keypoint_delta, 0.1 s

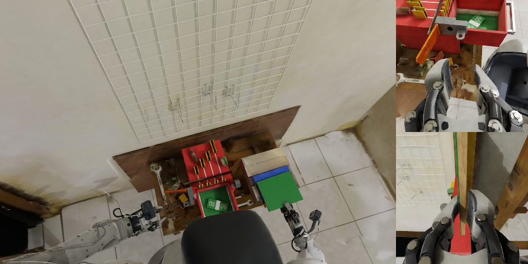R 398 1386 253, -33 0 94, 0 100 0, 10. L -153 1260 189, 83 42 38, 42 0 -91, 33. Camera 1481, -1 91 41, 100 1 0

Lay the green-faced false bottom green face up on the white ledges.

R501483498499520501499500500 L498501500498500504501500496
